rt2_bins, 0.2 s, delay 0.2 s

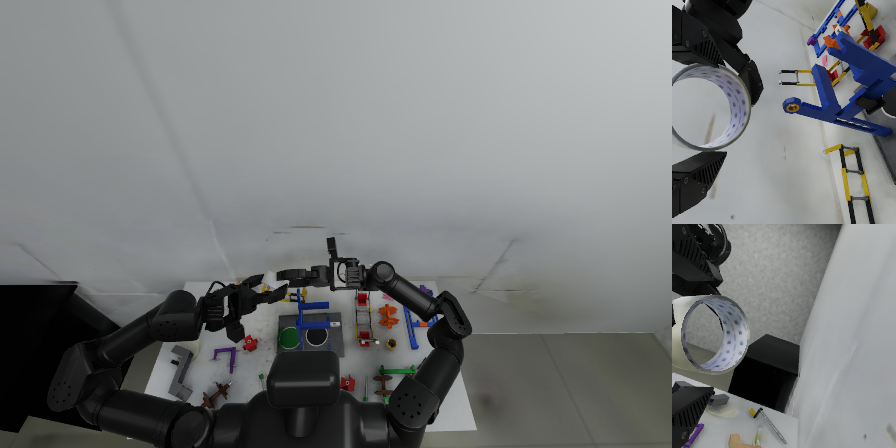R 406 109 398, -1 99 -15, 32 -14 -94, 108. L 410 109 386, 68 -57 -47, 53 82 -22, 87. Camera -91 -56 1232, 67 -3 -74, -2 -100 2

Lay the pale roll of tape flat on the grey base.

0 128 133 128 128 128 128 0 128 128 128 128 128 128 146
